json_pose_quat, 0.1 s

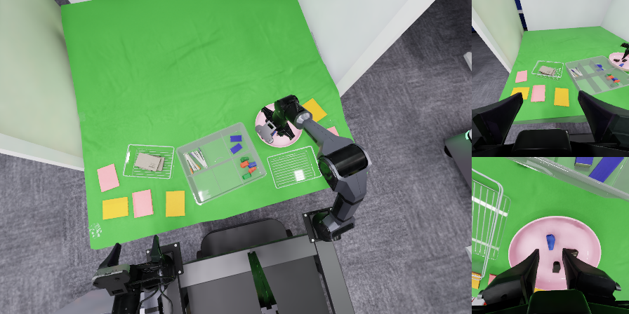R 398 -233 61, 0 -1 -100, 88 47 0, 40. L 108 298 252, 86 -3 -52, -5 -100 -3, 100. Camera 142 -2 884, 22 -6 -97, -24 -97 0
{"right": {"position": [0.398, -0.233, 0.061], "rotation": [0.002, 0.514, 0.858, -0.002], "gripper": 0.040}, "left": {"position": [0.108, 0.298, 0.252], "rotation": [0.001, -0.870, 0.032, -0.492], "gripper": 0.100}}

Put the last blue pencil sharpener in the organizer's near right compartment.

{"right": {"position": [0.397, -0.234, 0.043], "rotation": [0.002, 0.543, 0.840, -0.002]}}
